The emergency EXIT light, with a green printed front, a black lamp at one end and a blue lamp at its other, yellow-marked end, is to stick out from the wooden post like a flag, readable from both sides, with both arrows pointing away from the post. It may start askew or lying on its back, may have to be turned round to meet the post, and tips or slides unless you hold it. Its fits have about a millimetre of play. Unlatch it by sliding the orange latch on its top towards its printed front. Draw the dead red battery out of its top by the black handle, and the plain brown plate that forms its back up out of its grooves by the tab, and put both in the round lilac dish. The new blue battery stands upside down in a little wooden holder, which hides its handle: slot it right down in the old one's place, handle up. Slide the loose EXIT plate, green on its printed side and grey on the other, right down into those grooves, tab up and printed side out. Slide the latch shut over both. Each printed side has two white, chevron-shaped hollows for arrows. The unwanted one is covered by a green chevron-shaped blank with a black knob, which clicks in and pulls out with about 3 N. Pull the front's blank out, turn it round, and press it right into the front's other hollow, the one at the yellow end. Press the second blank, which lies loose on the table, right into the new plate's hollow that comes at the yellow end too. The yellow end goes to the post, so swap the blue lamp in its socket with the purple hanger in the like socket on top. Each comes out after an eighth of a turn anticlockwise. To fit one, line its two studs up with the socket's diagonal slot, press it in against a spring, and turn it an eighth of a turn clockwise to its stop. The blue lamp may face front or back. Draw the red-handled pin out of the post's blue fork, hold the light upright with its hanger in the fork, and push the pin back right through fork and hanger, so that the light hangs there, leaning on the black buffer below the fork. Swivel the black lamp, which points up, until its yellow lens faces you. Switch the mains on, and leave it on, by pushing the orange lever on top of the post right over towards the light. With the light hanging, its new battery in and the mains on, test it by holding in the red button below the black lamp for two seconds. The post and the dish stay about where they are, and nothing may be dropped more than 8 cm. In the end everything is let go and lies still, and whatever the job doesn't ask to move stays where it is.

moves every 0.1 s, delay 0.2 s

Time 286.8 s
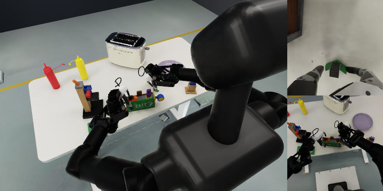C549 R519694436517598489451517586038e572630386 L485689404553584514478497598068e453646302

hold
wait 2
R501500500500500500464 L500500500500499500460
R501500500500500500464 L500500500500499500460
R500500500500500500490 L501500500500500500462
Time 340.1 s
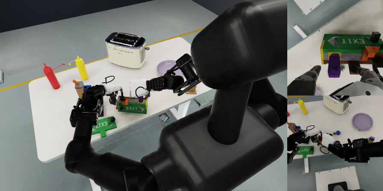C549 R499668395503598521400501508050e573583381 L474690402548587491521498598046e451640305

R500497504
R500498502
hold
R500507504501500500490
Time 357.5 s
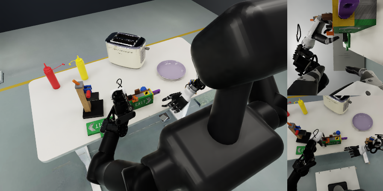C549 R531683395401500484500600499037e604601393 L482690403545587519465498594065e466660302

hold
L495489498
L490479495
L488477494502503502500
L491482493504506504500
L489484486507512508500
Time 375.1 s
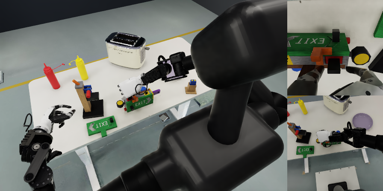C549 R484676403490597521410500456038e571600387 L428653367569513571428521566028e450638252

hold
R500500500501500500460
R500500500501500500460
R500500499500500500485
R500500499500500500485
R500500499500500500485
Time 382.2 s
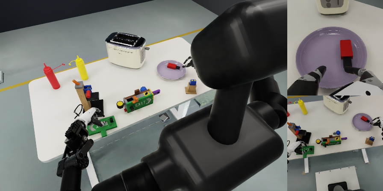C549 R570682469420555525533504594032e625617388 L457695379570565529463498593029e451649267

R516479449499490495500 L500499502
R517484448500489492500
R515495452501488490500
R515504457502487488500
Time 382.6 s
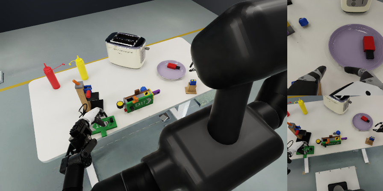C549 R576673448422561513519504598032e640607379 L458696379570566528464498593029e451650269

R511512469502489489500
R507516481502491491500
R503511490501495495500
R501504496
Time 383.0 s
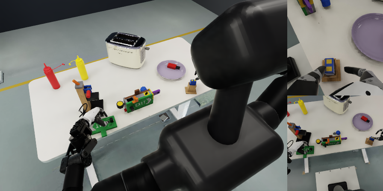C549 R581677436432573503502498600032e645603373 L458696379570566528464498593029e451650269

hold
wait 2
L505505502
L511511504
L512511504
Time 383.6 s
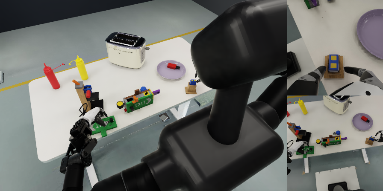C549 R581678435432574502501498600032e645603373 L459696380570566528464498593029e452651269

L509509502
L504505501
L501503500
hold
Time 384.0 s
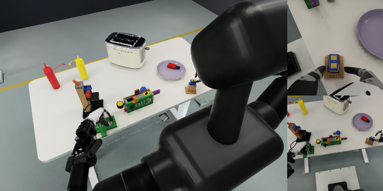C549 R581678435432574502501498600032e646603373 L463700381570566528465498593029e453653270

hold
hold
hold
L500500499501500500468
L500500499501500500468
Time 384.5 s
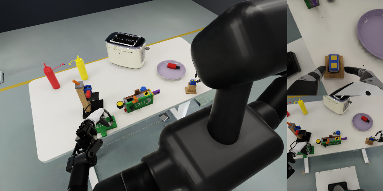C549 R581678435432574502501498600032e646603373 L462700381570566528464498593029e453653270

L500501499500500499491
L500501499500500500491
L500500499500500500491
hold
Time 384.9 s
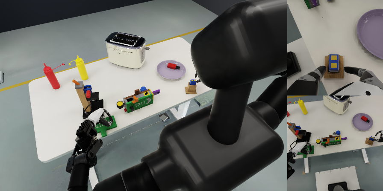C549 R581678435432574502501498600032e646603373 L462700381570565529464497593015e453653270

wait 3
L500497500
L500493500
L500494501
L500497502
L500498501
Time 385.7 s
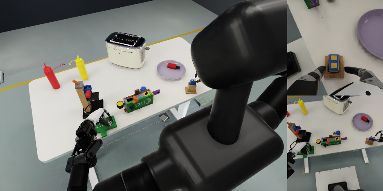C549 R581678435432574502501498600032e646603373 L463699381570565528464498593015e453653270

L500498501
L500498502
L500498502
L500498501
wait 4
L500502500
L500506500
L500509499
L500507498
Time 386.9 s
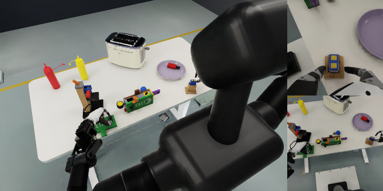C549 R581678435432574502501498600032e646603373 L462699381570565529464497593015e453653270

L500504498
L501503498
L501503498
L501503498
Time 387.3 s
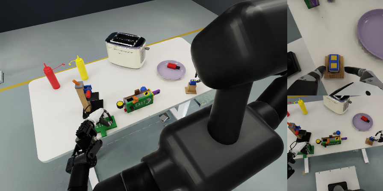C549 R581678435432574502501498600032e646603373 L462700381570565529464496593015e453653270

L500503499
L500503499
L500503499
L500502499
L500502499
L500502499
L500502499
L500502499
L500502499
L500502499
L500502499
L500502499
L500500500499500500525
L500499500499500500525
L500499500499500500513
L500495503501500500505
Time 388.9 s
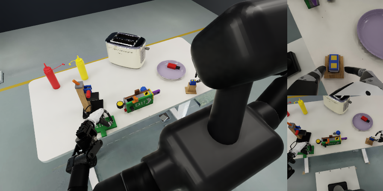C549 R581678435432574502501498600032e646603373 L462701380570566528464499593026e453653270

L496491501
L493488500
L493488501
L495489502
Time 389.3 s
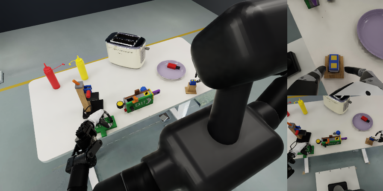C549 R581678435432574502501498600032e646603373 L462701380570566527464499593028e453653270

L495488502
L494488501
L494488501
L495488501
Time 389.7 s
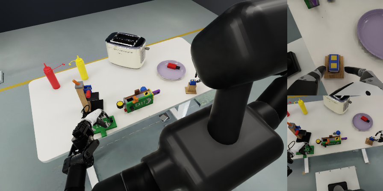C549 R581678435432574502501498600032e646603373 L459698379570566527464499593028e452651269

L495489502
L497491503
L498492503
L499493503
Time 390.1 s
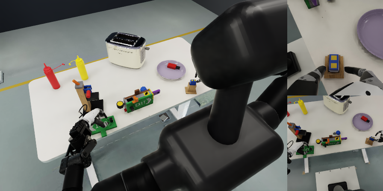C549 R581678435432574502501498600033e646603373 L458697378570566527464499593028e451650268

L499493503
L500493503
L500494503
L500496503
L499497502
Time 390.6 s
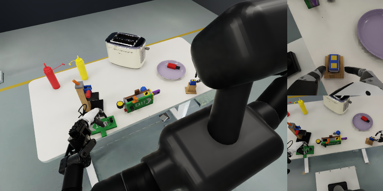C549 R581678435432574502501498600033e646603373 L457696378570566528464499593028e451650268

L499498501
hold
hold
hold
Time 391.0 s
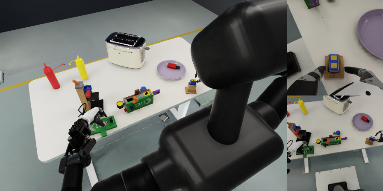C549 R581678435432574502501498600033e645603374 L457695379570566528464498593028e451650269

R495506500
R489513500
R489514499
R491511499
R496506500
R499503500
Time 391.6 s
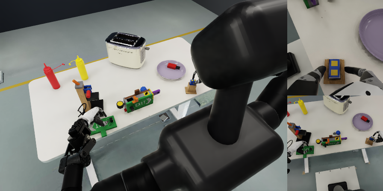C549 R577682435432573502501498600033e643605376 L457695379570566528464498593028e451650269

hold
hold
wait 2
R500500500499499500464 L514491501504496493500
R500500500499499500464 L528482502508491487500
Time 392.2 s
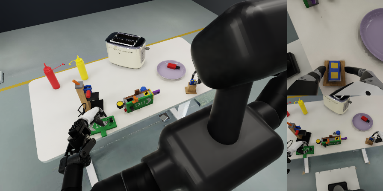C549 R577683435432573502501498600033e642606377 L457695379570566528464498593028e451650268

R500499501500500500487 L538476502510489482500
R500499501500500500487 L539471504512489479500
R499499500500500500487 L535467506513489478500
L531465508513489477500
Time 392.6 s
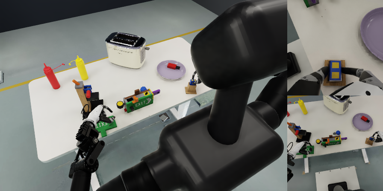C549 R577683435432574501501499600018e642606377 L468685382576546545451495587028e457655264

R499493500 L525462510514490477500
R499487500 L520461512515492476500
R500477501 L514461514514495475500
R500471500 L510462516514497475500
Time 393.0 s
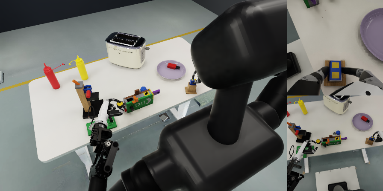C549 R577681435433574501501499600018e643605376 L479667387577508563437496578028e468665264

R500467501 L505462518514499475500
R500467501 L503465519513502475500
R494474499500500504490 L503469520510506475500
R487481496499500508490 L504473520509510475500
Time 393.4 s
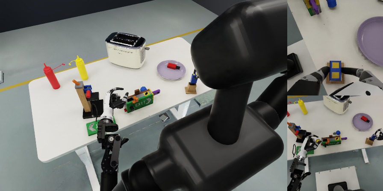C549 R577669435433574501501500600018e645601372 L483647395569462562436507576028e476671272

R476483490496499515490 L507478519506513477500e492496526
R467481487495499521490 L509483518504515479500e487493525
R462481484494499523490 L512489515502515484500
R459482482494498525490 L512494512500514487500
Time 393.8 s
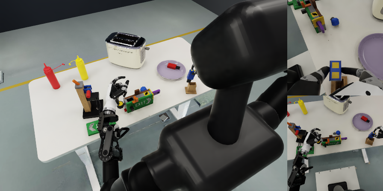C549 R569662432421561498500504600018e646600371 L485637401560436547452518586028e477672282

R457481481494498526490 L508497506499508493500
R458483480493498525490 L503499502e489494501
R457482480493498525490e486508516 Le488494498
R457483480493498525490e483512519 L502501500
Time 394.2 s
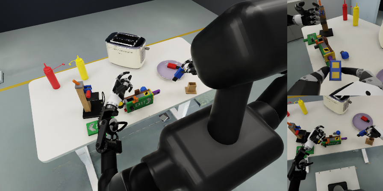C549 R550653424403522492495513599018e644604374 L488634404555426538469524592028e474670288

R456482480493497525490
R455482479492497526490
R456483480493498526490
R456484479493498526490 Le491495498
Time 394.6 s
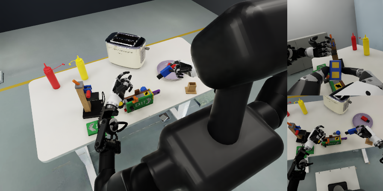C549 R532645417402482489486519597019e636612382 L488634404556426538469524592028e471669287

R457485480492498525490 Le490494498
R457484480492498524490
R464487483494498521490
R470490486495498517490e469544495
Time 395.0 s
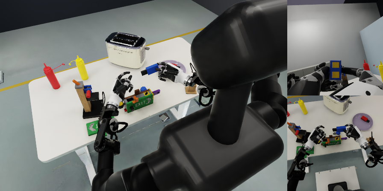C549 R516638410414451491478521595019e625626387 L489634404556427538469524592029e470668287

R484496493496499509490e484528494
R495501498497500503490
hold
hold
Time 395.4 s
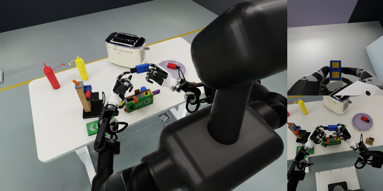C549 R506635406425434493472522593019e615639387 L489634404556427538469524592029e470668287

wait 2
L503497501502499501500
L505495502504498501500
L508492504
L508492505
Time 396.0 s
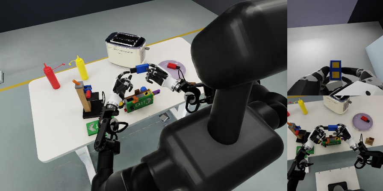C549 R506635406425434493472522593019e615639387 L489633405556426537468521592029e470668288

L508492504
L507494503e493495504
L504496501e492495501
L502498500
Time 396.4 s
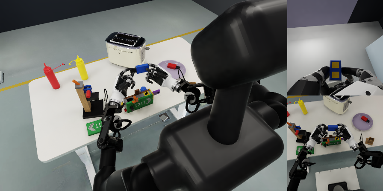C549 R506635406425434493472522593019e615639387 L491631406556426537467521592029e471668289

hold
hold
hold
L500500500500500500468
L500500500500500500468
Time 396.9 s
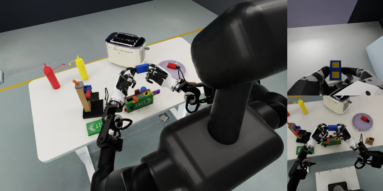C549 R506635406425434493472522594019e615639387 L492630406556426536467521592029e469667290

L500500500500500500494
hold
hold
hold
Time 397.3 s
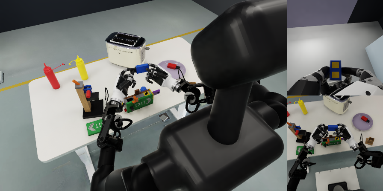C549 R506635406425434493472522594019e615639387 L492630406556426536467520592009e469667290

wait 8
R500500499500500500526
R500500499500500500526
R500500500500500500514
R500501501500500499505
R500501501
R501500500
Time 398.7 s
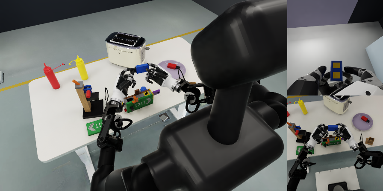C549 R506635406425434493472522593032e615639387 L492630406556426536467520592009e469667290

hold
hold
hold
R507506501
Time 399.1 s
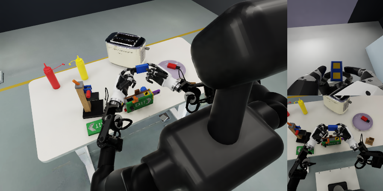C549 R507635406425434493472522594032e615639387 L492630406556426536467520592009e469667290

R514511502
R517515502
R517514502e516513487
R510509502e511513489
R504505503 Le496497499
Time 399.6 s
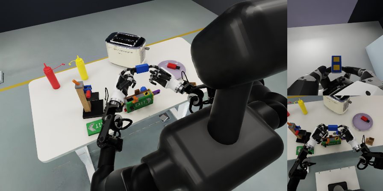C549 R511638406425434492471521593032e619640385 L492630406556426536467520592009e469667290

Le496497499
hold
L496501500497498507496
L492503499493495514496
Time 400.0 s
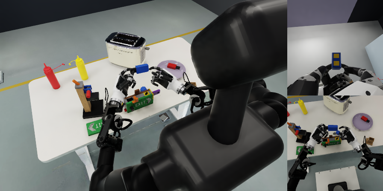C549 R513640406425435493472522593032e621643383 L492630406556426537467521592009e467666289

L490501498491494519496
Re503512491 L491500499490495521496
Re503515489 L492498499489496522496
R502502501 L494497499488496523496
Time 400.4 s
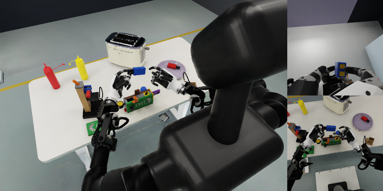C549 R513640406425435491472521594032e621643382 L488633407569448550455523586009e460660288

L497496500488497524496
L499496501488498524496
Re502514490 L501497501488500524496e475452515
Re501515488 L502497501488501524496e474437515
